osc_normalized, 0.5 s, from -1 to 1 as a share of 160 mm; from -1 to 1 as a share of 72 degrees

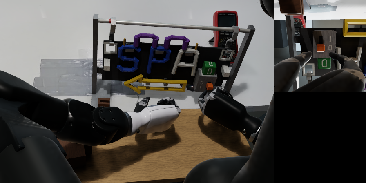R 485 -154 105, 98 -11 -17, 11 99 0, 31, tips -6 86 169, -6 140 177, -16 96 119, -34 97 119, -51 98 109. L 473 -9 81, 93 -31 -20, -35 -91 -21, 58, tips -15 82 171, -16 159 177, 1 103 122, 22 107 121, 38 110 118. Camera -115 202 719, 70 -17 -70, -14 -98 10

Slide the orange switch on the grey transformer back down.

[0.000, 0.000, 0.000, 0.000, 0.000, 0.000, 0.27, 0.000, 0.000, 0.000, 0.000, 0.000, 0.000, 0.000, 0.000, 0.000, 0.000, 0.000, 0.000, 0.000, 0.000, 0.000, -0.097, 0.024, 0.037, -0.302, 0.359, 0.160, -0.35, 0.000, 0.000, 0.000, 0.000, 0.000, 0.000, 0.000, 0.000, 0.000, 0.000, 0.000, 0.000, 0.000, 0.000, 0.000]
